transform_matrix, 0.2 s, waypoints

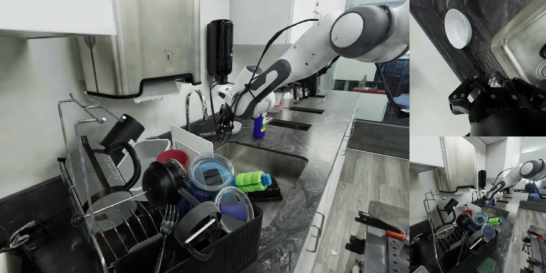R 802 -345 236, 55 -21 -81, -61 57 -56, 45. Camera 248 568 586, 54 -77 -35, -82 -58 0
matrix: -0.579 -0.605 0.546 0.802 -0.795 0.568 -0.213 -0.345 -0.181 -0.558 -0.810 0.236; gripper: 0.045

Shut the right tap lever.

matrix: -0.563 -0.591 0.577 0.838 -0.802 0.559 -0.210 -0.360 -0.199 -0.581 -0.789 0.245
